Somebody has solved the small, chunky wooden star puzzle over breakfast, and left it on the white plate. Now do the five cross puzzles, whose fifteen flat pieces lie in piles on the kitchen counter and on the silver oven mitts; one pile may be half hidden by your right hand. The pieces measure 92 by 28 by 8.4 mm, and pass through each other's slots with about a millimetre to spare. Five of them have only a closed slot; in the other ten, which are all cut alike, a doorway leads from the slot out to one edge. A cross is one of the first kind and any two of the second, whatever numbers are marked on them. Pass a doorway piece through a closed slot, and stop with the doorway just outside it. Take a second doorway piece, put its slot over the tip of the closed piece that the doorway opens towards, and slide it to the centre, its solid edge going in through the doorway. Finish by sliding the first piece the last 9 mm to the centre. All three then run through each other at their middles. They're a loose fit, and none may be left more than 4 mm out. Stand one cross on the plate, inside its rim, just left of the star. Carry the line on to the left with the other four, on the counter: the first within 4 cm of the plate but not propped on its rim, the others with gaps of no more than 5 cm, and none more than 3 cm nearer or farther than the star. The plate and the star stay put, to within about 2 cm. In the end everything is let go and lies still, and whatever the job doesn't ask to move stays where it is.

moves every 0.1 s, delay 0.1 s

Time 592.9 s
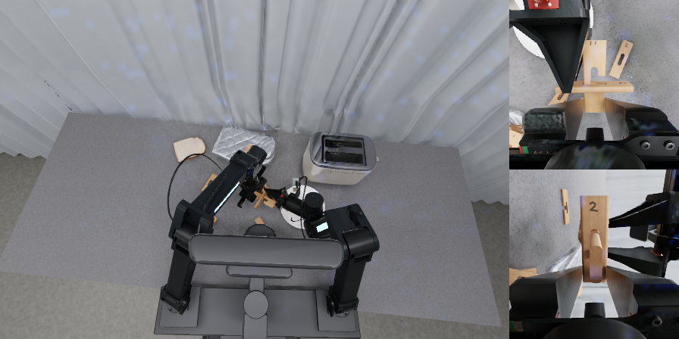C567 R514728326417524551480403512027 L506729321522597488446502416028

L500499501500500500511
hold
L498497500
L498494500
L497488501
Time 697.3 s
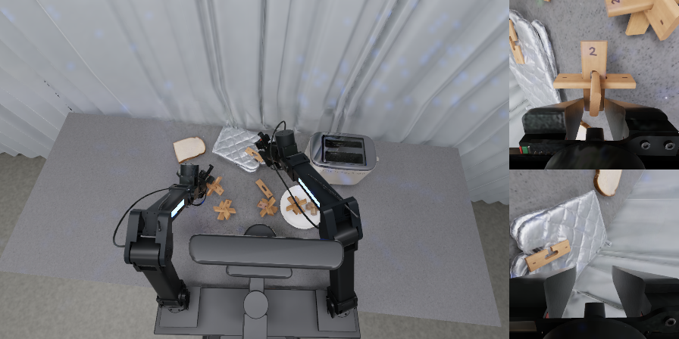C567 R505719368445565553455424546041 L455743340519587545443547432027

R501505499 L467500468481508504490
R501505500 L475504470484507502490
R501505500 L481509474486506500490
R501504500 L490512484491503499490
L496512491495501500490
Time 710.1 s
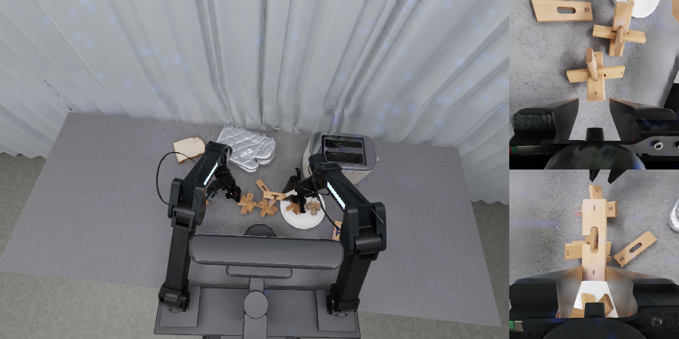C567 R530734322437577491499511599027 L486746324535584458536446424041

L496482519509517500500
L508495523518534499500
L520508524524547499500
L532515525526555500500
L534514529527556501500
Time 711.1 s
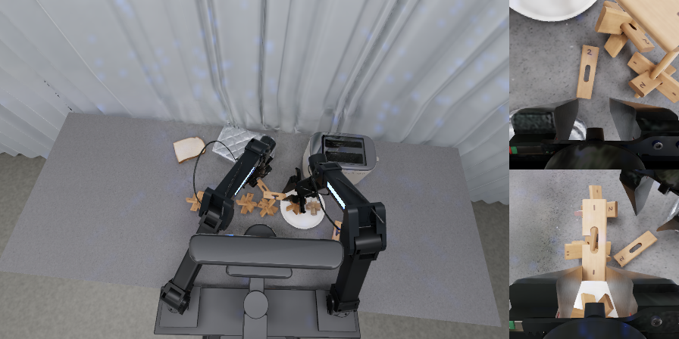C567 R530734322437577491499511599027 L509751343503600494428498431041

L502523510506507502500
L499511508504503501500
L500503507503502500500
L500500506
L499500505
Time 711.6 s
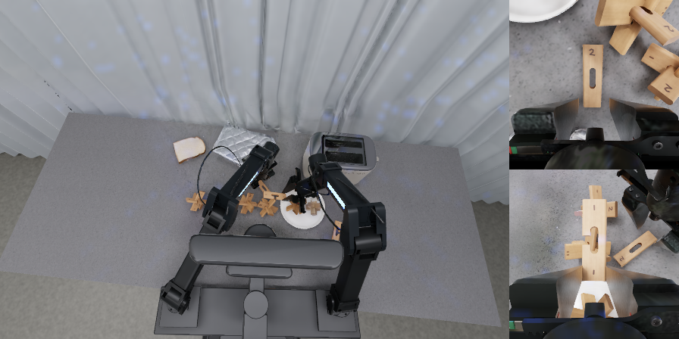C567 R530734322437577491499511599027 L510758345501600498421500439041

L499501505
L499501505
L499500504
L500500502
hold
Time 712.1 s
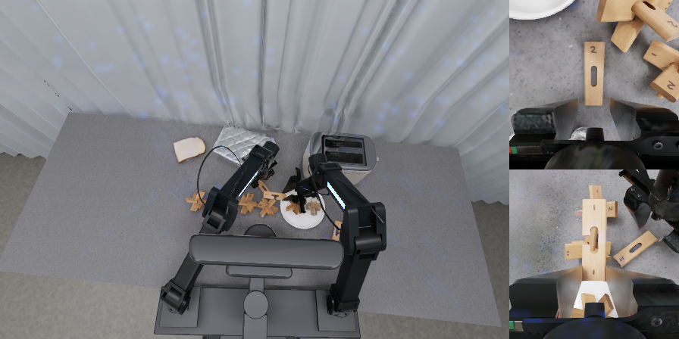C567 R530734322437577491499511599027 L510758346501600499421500439041

hold
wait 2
L500505500
L500511501500501500500
L500514500
L500514499
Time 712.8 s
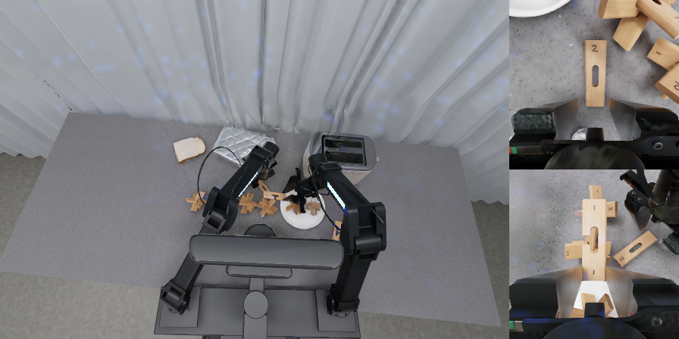C567 R530734322437577491499511599027 L510760346501600500420501440041

L500509500
L500506501
L500503500
hold
hold
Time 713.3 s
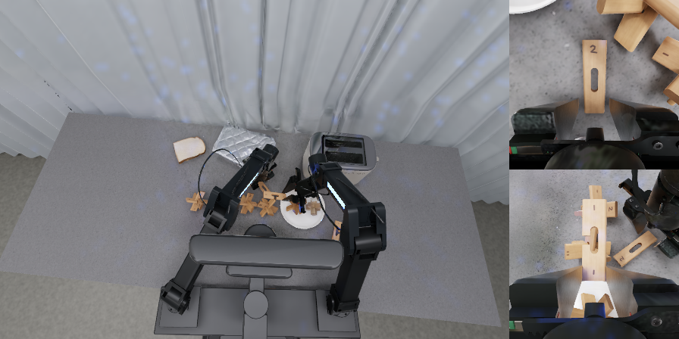C567 R530734322437577491499511599027 L510764346501600500420501440041

hold
L500500500500500500475
L500499500500500500475
L500500500500500500486
L499500499500500500490
L499500499500500500490
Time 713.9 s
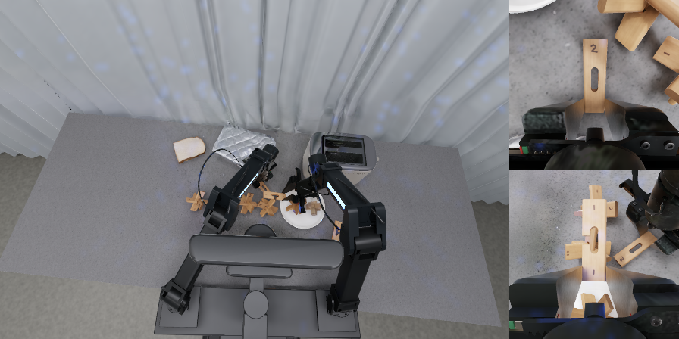C567 R530734322437577491499511599027 L510764346501600500420501440027

L500500500499500500490
L500497499
L499495499
L500488500
L501481501
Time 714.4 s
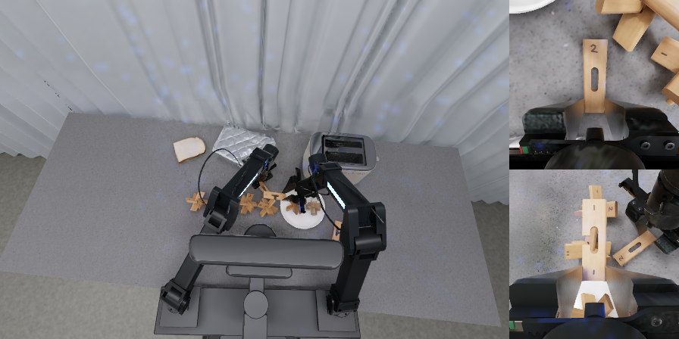C567 R530734322437577491499511599027 L510763346500600499420500440027

L505470510505499495490
L509461518508498490490
L512455535515495481490
L512453547519494474490
L501456552521493469490
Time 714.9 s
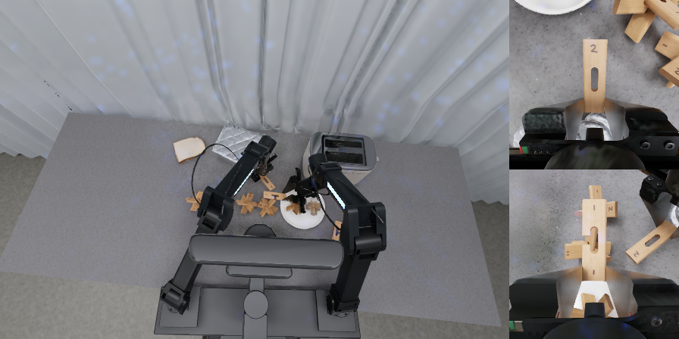C567 R530734322437577491499511599027 L512750353515598509423517438027

L490460549521493466490
L470477533518494468490
L456490518515495471490
L453502495511497475490
L456506481510498477490
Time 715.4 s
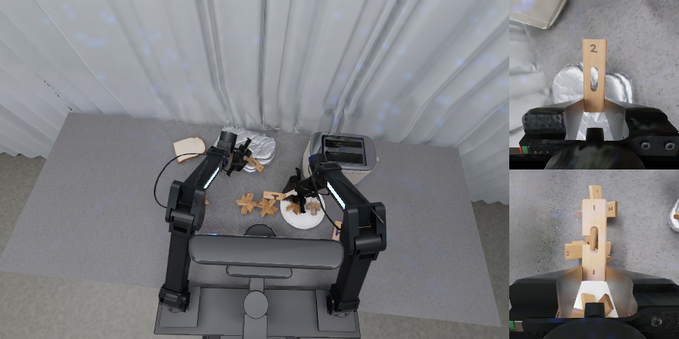C567 R530734322437577491499511599027 L496743365553578533451560437027

L473502466513501479490
L487497457516504480490
L510483456521507483490
L524472459525509486490
L537459466528511489490
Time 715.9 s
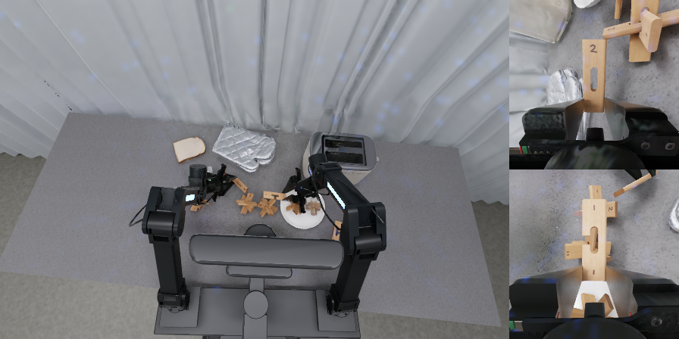C567 R530734322437577491499511599027 L486748343572555542471579447027

L543453469529512490490
L539453475526510491490
L533457479521508491490
L524465486516506493490
L518472491513504495490
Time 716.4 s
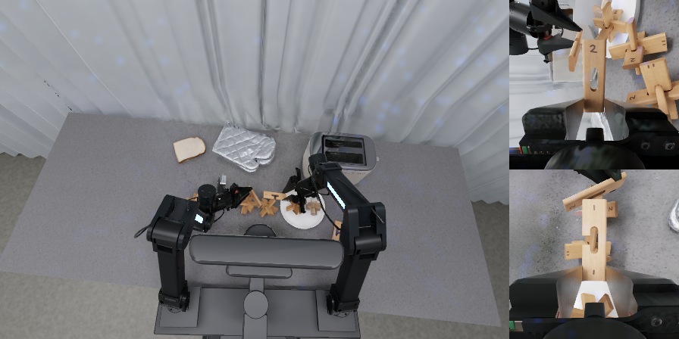C567 R530734322437577491499511599027 L502733328585530544477595480027

L509481496508502497490
L504487499505501498490
L502491501504501498490
L502491501504501498490
L502492500503501499490
